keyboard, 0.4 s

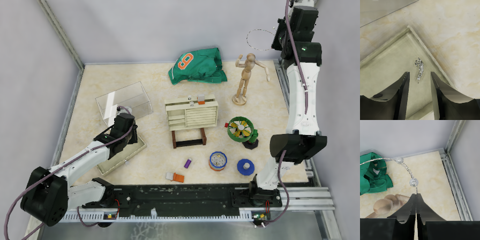R 342 546 642, 19 39 90, 98 2 -22, 1. L -249 888 434, -3 72 70, 100 0 5, 28. Camera 952, -3 87 50, 100 3 0

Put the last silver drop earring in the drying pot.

R> x1
